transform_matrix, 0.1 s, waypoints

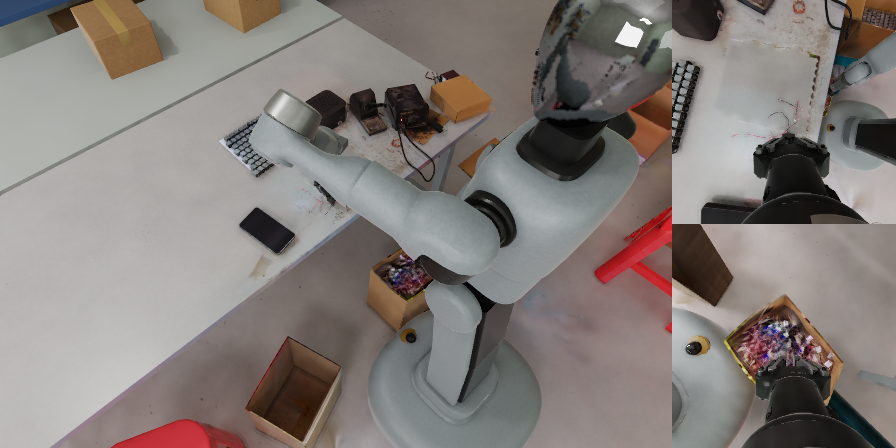R 292 -210 -448, 22 13 -97, 69 -72 6, 17. L 477 59 10, 5 -18 -98, -97 -24 -1, 1. Camera -152 625 1105, 42 -39 -82, -68 -74 0
right matrix: 0.684 0.695 0.222 0.292 0.685 -0.717 0.129 -0.210 0.249 0.064 -0.966 -0.448; gripper: 0.017
left matrix: 0.237 -0.970 0.051 0.477 -0.954 -0.243 -0.178 0.059 0.185 -0.006 -0.983 0.010; gripper: 0.001

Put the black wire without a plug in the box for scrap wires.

right matrix: 0.685 0.697 0.213 0.291 0.686 -0.715 0.133 -0.211 0.245 0.055 -0.968 -0.448
left matrix: 0.238 -0.970 0.038 0.472 -0.955 -0.241 -0.173 0.063 0.177 0.005 -0.984 0.020; gripper: 0.000
